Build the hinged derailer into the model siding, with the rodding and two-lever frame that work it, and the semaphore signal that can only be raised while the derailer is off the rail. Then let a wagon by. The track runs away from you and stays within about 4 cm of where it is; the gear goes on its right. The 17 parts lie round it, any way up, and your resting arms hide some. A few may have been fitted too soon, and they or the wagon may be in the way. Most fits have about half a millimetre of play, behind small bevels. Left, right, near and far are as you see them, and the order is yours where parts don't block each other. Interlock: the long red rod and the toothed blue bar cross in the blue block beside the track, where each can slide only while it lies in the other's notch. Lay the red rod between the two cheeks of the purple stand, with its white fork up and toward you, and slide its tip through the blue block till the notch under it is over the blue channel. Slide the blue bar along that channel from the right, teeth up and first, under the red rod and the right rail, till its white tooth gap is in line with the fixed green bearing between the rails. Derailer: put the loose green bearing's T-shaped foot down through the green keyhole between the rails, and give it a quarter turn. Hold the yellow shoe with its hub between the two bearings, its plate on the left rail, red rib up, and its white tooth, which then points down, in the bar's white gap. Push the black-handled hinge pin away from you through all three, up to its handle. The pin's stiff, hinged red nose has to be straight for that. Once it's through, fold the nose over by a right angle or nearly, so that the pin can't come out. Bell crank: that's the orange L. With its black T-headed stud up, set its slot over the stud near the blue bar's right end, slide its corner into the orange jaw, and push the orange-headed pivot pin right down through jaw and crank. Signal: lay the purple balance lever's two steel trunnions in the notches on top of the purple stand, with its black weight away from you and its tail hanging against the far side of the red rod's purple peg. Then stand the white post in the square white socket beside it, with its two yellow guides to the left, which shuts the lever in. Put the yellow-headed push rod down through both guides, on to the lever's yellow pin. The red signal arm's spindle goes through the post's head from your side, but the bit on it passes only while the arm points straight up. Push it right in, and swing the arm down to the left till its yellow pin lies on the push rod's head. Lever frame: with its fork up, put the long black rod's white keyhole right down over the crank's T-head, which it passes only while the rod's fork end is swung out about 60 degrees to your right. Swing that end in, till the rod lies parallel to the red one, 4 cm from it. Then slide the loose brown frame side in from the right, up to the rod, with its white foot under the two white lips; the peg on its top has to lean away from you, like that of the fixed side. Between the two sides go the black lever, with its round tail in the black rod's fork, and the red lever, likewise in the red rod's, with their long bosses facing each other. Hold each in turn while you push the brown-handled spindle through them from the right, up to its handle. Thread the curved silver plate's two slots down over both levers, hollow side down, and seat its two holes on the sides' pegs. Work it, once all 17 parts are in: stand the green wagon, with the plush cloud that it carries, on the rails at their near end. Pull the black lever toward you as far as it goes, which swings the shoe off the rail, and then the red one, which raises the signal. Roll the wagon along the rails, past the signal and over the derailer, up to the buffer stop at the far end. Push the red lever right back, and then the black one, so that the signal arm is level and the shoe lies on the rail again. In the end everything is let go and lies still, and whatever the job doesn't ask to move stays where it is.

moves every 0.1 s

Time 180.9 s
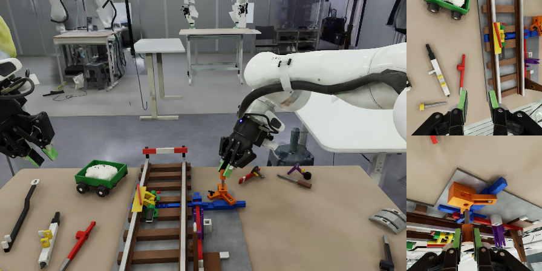C526 R510616429452581466555498417016e588540343 L413580389540589520591459499031e364508259

hold
R498499500
hold
hold
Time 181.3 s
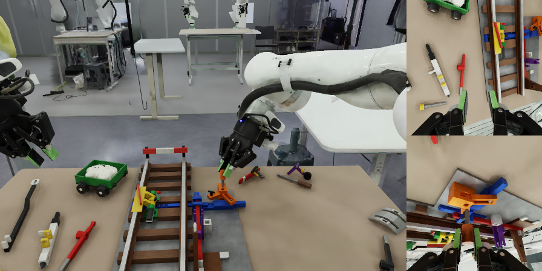C526 R510616429452581466555498417016e588541343 L413580389540589520591459499031e364508259

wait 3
R500503500
R500505500
R500507500
R499507501
R499506500
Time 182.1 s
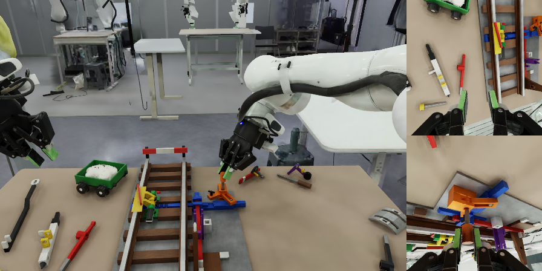C526 R510618429452581466555498417016e588541343 L413580389540589520591459499031e364508259

R500506500
R500506500
R500506500
R500506500
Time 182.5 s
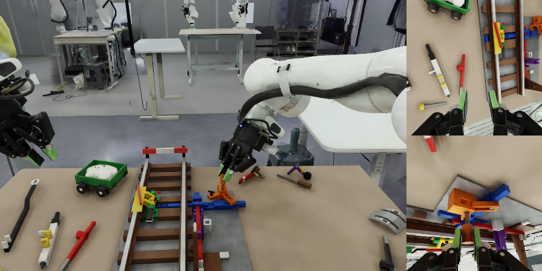C526 R510620429452581466555499417016e588541343 L413580389540589520591459499031e364508259

R500506500
R500504500
R500503500
hold
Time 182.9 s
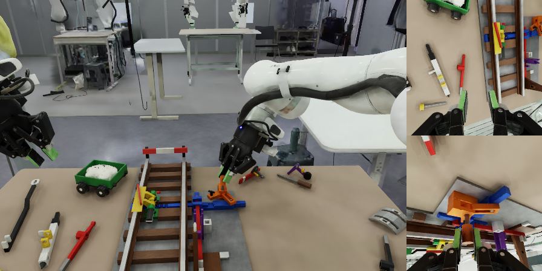C526 R510621429452581466555498417016e588542343 L413580389540589520591459499031e364508259

hold
hold
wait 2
R500502500
R500505500
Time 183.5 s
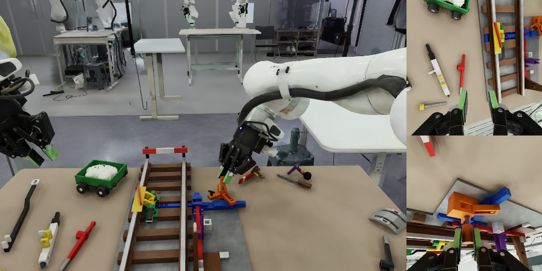C526 R510622429452581466555498417016e588542344 L413580389540589520591459499031e364508259

R500507500
R500507500
R500506500
R500506500
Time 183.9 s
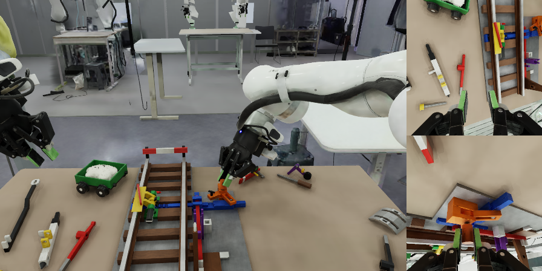C526 R510624429452581466555498417016e588543344 L413580389540589520591459499031e364508259

R500504500
hold
hold
hold
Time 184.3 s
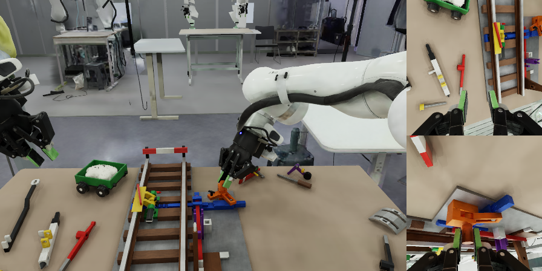C526 R510625429452581466555498417016e588543344 L413580389540589520591459499031e364508259

R500500500501500500514
R500500500501501500512
R500500499500501500512
hold
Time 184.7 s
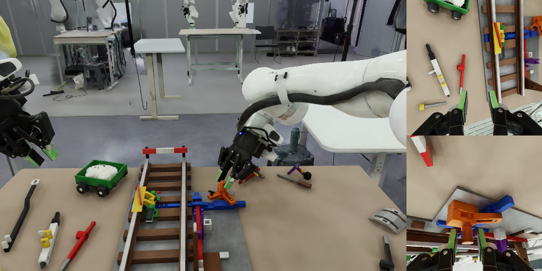C526 R510625429452581467555499416028e588542344 L413580389540589520591459499031e364508259

R504492503
R508485506
R511480507
R511482506
